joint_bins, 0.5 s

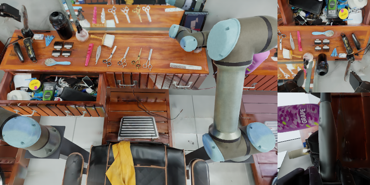R joints 102 -50 98 -116 -158 38, 597 -464 74, 4 -94 -35, 20 35 -91, 35. L joints 72 -126 112 -104 -82 -15, 382 521 423, 48 -1 -88, 1 100 0, 88. Camera -162 24 925, 44 -1 -90, 2 -100 2

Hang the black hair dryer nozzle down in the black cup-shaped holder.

127 132 128 122 128 126 0 128 128 128 128 128 128 255
